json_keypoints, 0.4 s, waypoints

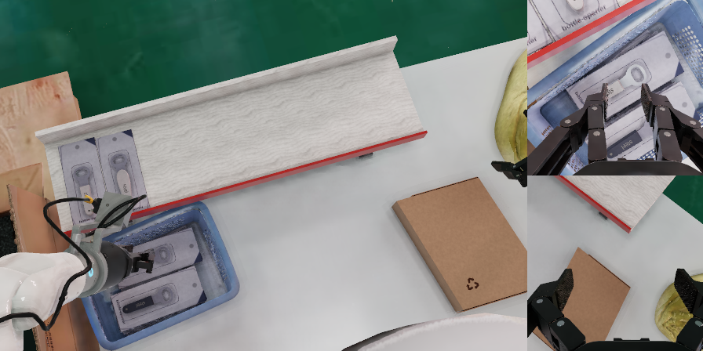R 432 -379 295, 41 34 -85, 63 -77 0, 97. L 453 239 108, 21 -21 -96, -45 -89 9, 34. Camera 226 73 1201, 27 -7 -96, -27 -96 0
{"right": {"points": [382.7, -419.4, 396.1, 395.4, -333.7, 294.5, 469.5, -424.5, 294.7]}, "left": {"points": [427.5, 264.0, 222.4, 440.8, 215.3, 110.2, 465.2, 263.2, 105.3]}}

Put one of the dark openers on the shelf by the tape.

{"right": {"points": [382.7, -419.5, 396.1, 395.3, -333.7, 294.5, 469.4, -424.5, 294.7]}, "left": {"points": [387.8, 291.2, 202.1, 390.7, 234.4, 93.0, 434.3, 266.8, 90.8]}}
